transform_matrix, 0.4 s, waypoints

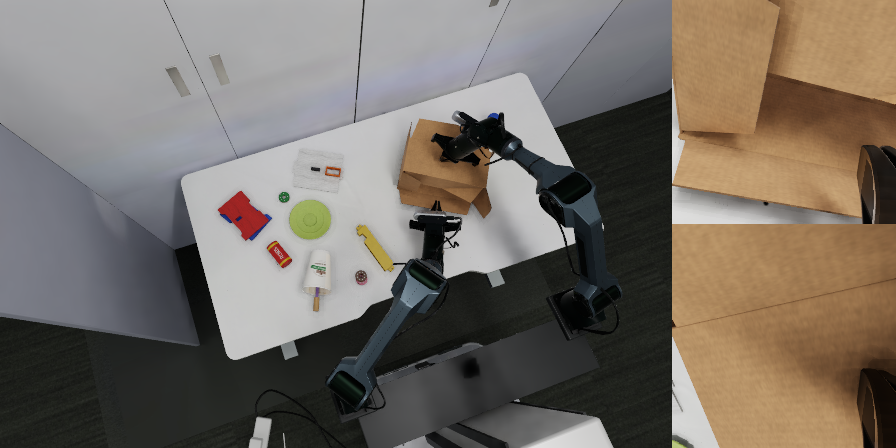R 494 -158 158, 19 20 -96, -66 -69 -28, 0. L 384 -108 78, 82 -47 -33, -41 -88 24, 0. Camera 48 321 1455, 26 -9 -96, -32 -95 0
right matrix: 0.722 -0.664 0.193 0.494 -0.692 -0.695 0.196 -0.158 0.004 -0.275 -0.961 0.158; gripper: 0.000
left matrix: 0.406 -0.413 0.815 0.384 0.057 -0.879 -0.474 -0.108 0.912 0.239 -0.333 0.078; gripper: 0.000

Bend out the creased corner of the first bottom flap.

right matrix: 0.722 -0.672 0.164 0.488 -0.692 -0.699 0.182 -0.161 -0.008 -0.244 -0.970 0.149
left matrix: 0.376 -0.472 0.798 0.357 0.071 -0.843 -0.533 -0.150 0.924 0.257 -0.283 0.079
